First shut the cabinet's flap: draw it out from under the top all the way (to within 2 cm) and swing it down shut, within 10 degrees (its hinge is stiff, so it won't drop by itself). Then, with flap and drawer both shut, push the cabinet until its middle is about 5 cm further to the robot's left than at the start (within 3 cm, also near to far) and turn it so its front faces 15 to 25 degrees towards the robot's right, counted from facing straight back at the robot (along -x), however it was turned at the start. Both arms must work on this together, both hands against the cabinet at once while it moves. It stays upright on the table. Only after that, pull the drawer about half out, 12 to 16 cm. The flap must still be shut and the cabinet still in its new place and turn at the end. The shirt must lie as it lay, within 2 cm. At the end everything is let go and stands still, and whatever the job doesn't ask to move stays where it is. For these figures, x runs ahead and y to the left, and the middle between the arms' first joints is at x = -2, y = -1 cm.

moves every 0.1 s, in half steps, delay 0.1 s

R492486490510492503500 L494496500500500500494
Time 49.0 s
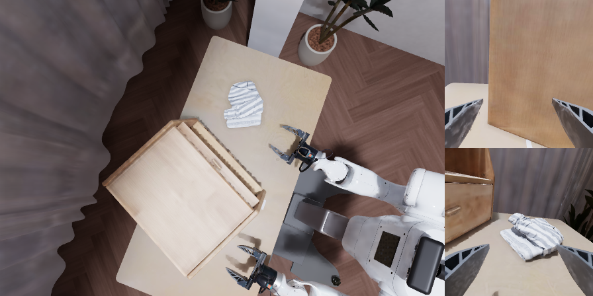C584 R554786293417519552549481585087e679763227 L506773174412510547546490588086e640761126

R484474482520486503500 L489490500497498499494
R472458468535476506492 L480482497497498499487
R463444456544468508492 L473474498496498500490
R460442453548464507491 L470472495496496500484
R458440454548466507495 L471470497496496501489
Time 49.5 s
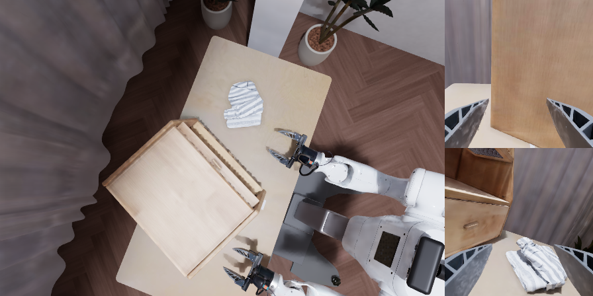C584 R546773284406499535532456584077e681763237 L501770174412514545544492589067e635763126

R459438456546466508492 L471470497496498501484
R460438453547464509494 L471472498496498500489
R461438455549466509492 L469472497496496500484
R460440458549466509494 L469470497496496500489
R459438456549466509492 L471470498496498500484
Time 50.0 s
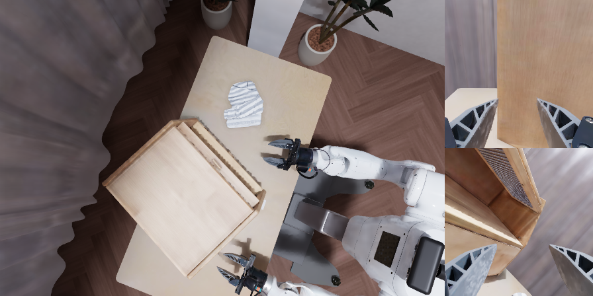C584 R536757272402483501514425565065e677763255 L494764173411517542541495591041e628766126

R460438458549466509494 L471470497496498501489
R462436457549466509492 L471472497496496501484
R460436460550466508494 L471474497496496500489
R457436457549466509493 L471474497495498498484
R455436458549468511495 L471474497496498500489
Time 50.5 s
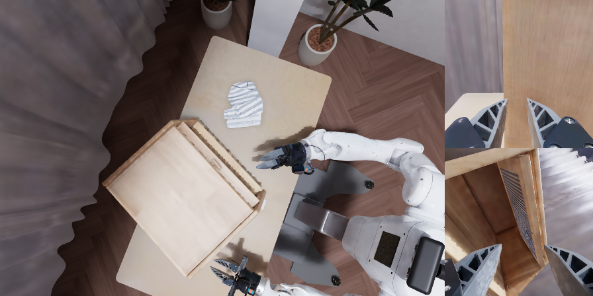C584 R526741260409484462505405529053e664760273 L487758173410520539539498592016e619768127

R449442458544472508500 L471474497496496500484
R441446461540474508500 L471478497496496500489
R463466476522484506500 L483484500
R486486497505496502500 L494496500
R498504501
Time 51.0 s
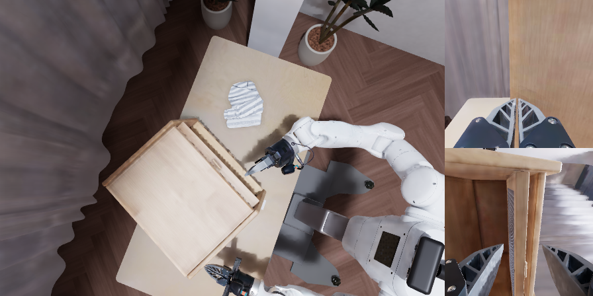C584 R517730253418491444508400505050e647756284 L482753172409520536537500593000e612769128

hold
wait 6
R482500488
R465498477
R454492471500500500490
R451492468500500500490
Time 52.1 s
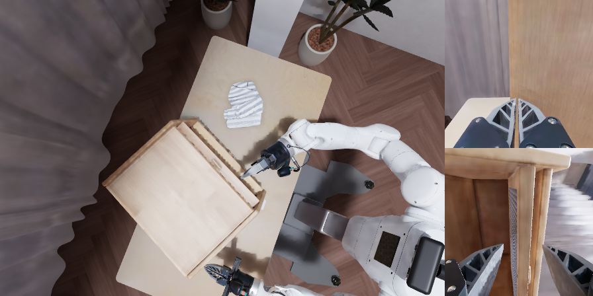C584 R511731249418492444507400505046e642757283 L482753172409520536537500593000e612769128

R461492472498500501484
R470494478498500501489
R485498489500500500464
R494498496500500500469
R498500501500500500479
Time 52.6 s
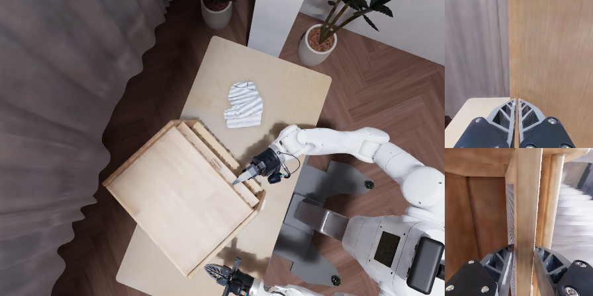C584 R505730245418491444507400505022e636758281 L482753172409520536537500593000e612769128

R500500500500500500479
R500500500500500500479
R505500507
R511500511
R531498529
R547498544
R561498557
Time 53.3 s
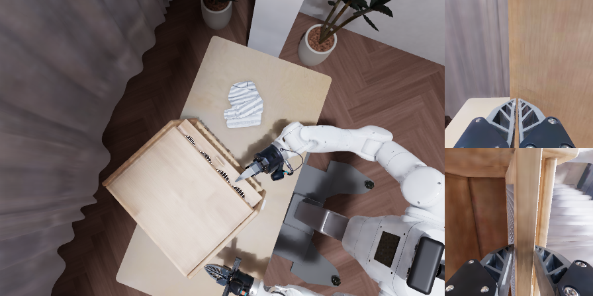C584 R510729250418491443507400505022e641756283 L482753172409520536537500593000e612769128

R570498563
R573498564
R572498562
R561500551
R551500542
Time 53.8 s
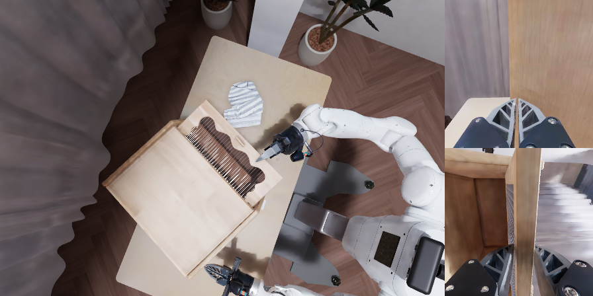C584 R527728266418491444507400505022e656751289 L482753172409520536537500593000e612769128

R534500525
R522500513
R515522500504496494514e515476516
R512544493509490490514e510470524
R507566491511488485526
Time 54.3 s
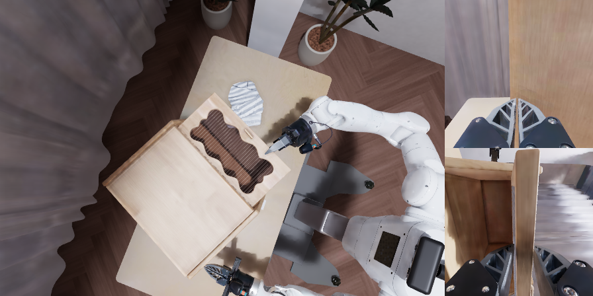C584 R533732269419496441503400502033e662746292 L482753172409520536537500593000e612769128

R502580493513490484515
R498586490513490484521
R495588487511490485515
R488580481511490485516e474494510
R484576476511490485509e469490514
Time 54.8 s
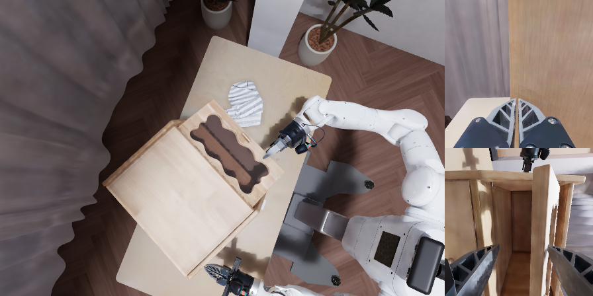C584 R532753266426513434490401491065e658745294 L482753172409520536537500593000e612769128

R479566474514490486500
R476558471512490487500
R472548466512490487500
R471540464512490487500e450492509
R473528465513488489500e452482515
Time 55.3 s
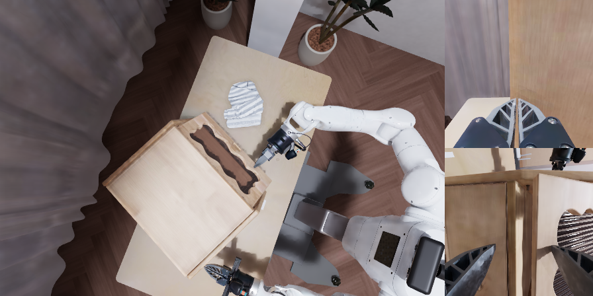C584 R525767259434530431479405479070e648745295 L482753172409520536537500593000e612769128

R477522470515488488500
R482514477515488488500
R487510477515488490500
R489504483509494494500
R492502486e487486510
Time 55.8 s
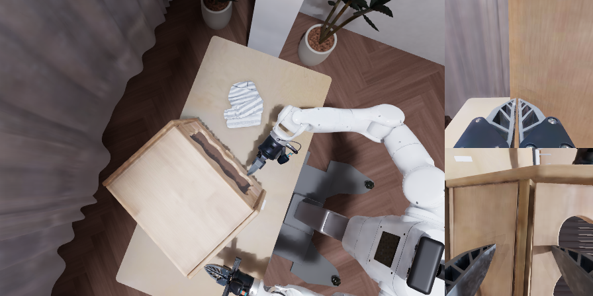C584 R521770255444544430473410465070e639741298 L482753172409520536537500593000e612769128

R494502491e495486509
hold
hold
hold
hold
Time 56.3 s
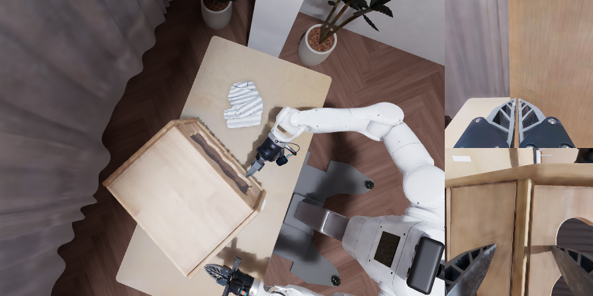C584 R521771254444544430473410465070e638739299 L482753172409520536537500593000e612769128

R513492495486502491494
R524484490472502483494
R541478488455504473485
R554472483440504463488
R548480481448512450488
R538484476457518442493
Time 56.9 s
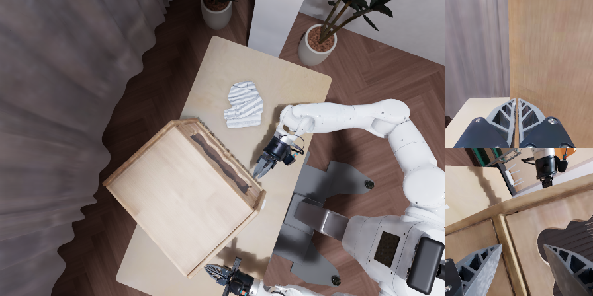C584 R530764250449526418445417507051e643736301 L482753172409520536537500593000e612769128

R534482467465520439493
R530484467468520435500
R529482465468520435494
R527482466470520435495
R526482464470520435493
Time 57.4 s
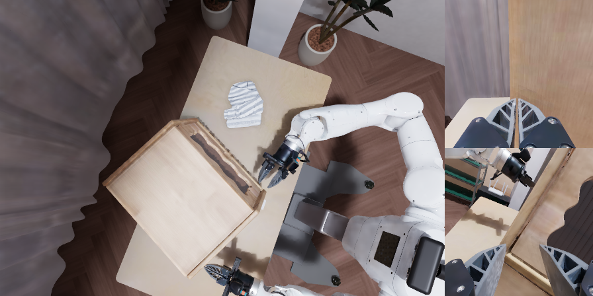C584 R537760242449531420415470543040e648730305 L482753172409520536537500593000e612769128

R526478464469520437500
R515484479482512466500
R504492494497502493500
hold
hold
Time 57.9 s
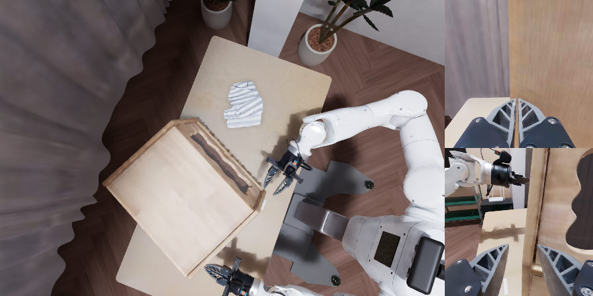C584 R540758237451535420415500552036e649728305 L482753172409520536537500593000e611769128

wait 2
R492500497 L496500506
R483504494 L491500510
R480506488498500501493 L489500515
R486506486498500501493 L488500513
R489506487 L490500513
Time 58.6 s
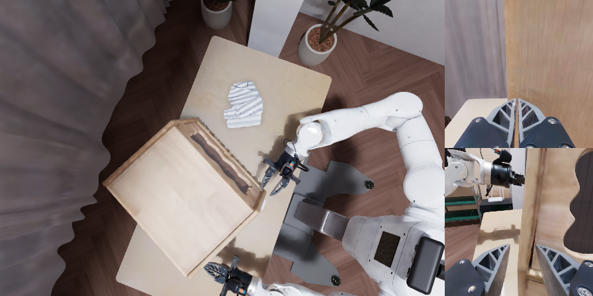C584 R537759236451534420415500552030e647731304 L480753174409520536537500593000e609769129

R489506489500500500492 L490500513
R491506488500500500492 L490500513
R495502493 L495500509
R497502497500500500495 L498500505
R495502498 L496500506
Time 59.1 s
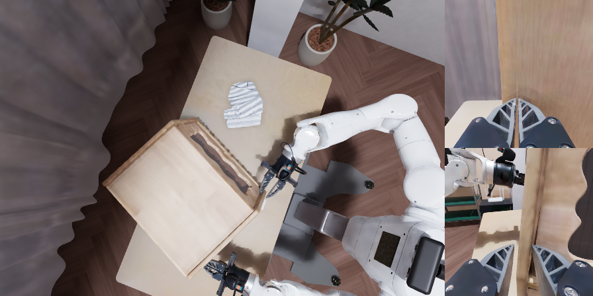C584 R535760234451534420415500552020e644732304 L478753176409520536537500593000e607769130

R497502497500500500480 L495500504
R499500498500500500482
R501500497500500500484
R501500497500500500484
R499500498500500500484
hold
R500500496 L499500503
R502500493 L497500503
R503500490 L494500502
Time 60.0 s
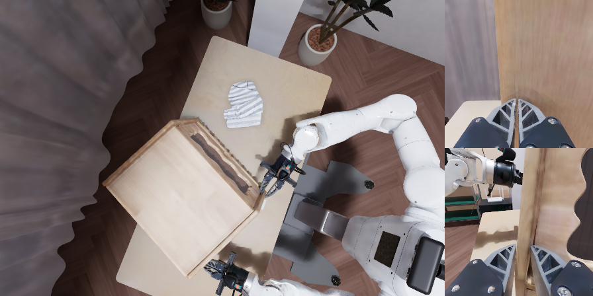C584 R534760234451535420415500552017e644732303 L477753176409521536537500593000e606769131

R504500488 L495500504
R507500486 L497500503502502499500
R509500484 L497500503
R510500481 L495500504
R510500477 L493500505502502499500
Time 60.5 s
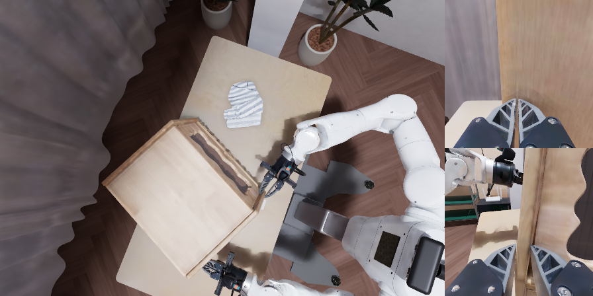C584 R534760233449535421416499554017e644733303 L476754176409521536537500593000e605769131

R511500474 L493498505504502499500
R513500469 L493498505
R514500464497498499490 L492498501504504499500
R515500462 L491498499506504498500
R515500457496498500490 L488498498506504498500
